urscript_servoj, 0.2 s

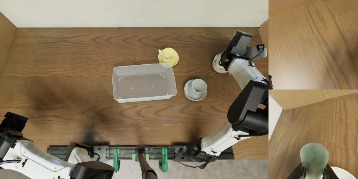R joints -17 112 78 -3 39 55, 463 -513 164, 39 -78 -49, -89 -18 -42, 19. L joints 69 55 45 -35 0 1, 100 523 201, 23 66 -71, 94 -34 -1, 92. Camera 63 32 788, 32 0 -95, 0 -100 0
servoj([-0.3044, 1.9629, 1.3585, -0.0485, 0.6754, 0.9578]) # right
rq_move(204) # right
servoj([1.2060, 0.9523, 0.7910, -0.6170, 0.0044, 0.0092]) # left
rq_move(3) # left

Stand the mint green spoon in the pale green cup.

servoj([-0.3011, 2.0070, 1.3151, -0.0214, 0.6876, 0.9793]) # right
rq_move(255) # right
rq_move(0) # left
